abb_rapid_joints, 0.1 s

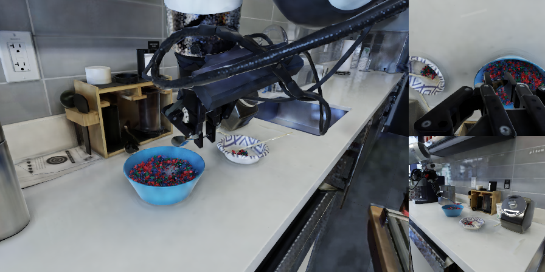R joints 0 -6 22 -129 -22 121 64, 486 118 166, 10 -35 -93, 52 82 -25, 23. Camera 331 472 339, 37 -84 -40, -90 -42 5
MoveAbsJ [0.4,-6.1,21.7,-129.5,-22.4,120.5,63.8], vmax, fine, tool0;
g_MoveTo 22.8;

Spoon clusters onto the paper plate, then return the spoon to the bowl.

MoveAbsJ [1.0,-2.9,24.0,-132.6,-32.9,127.1,73.7], vmax, fine, tool0;
g_MoveTo 0.4;
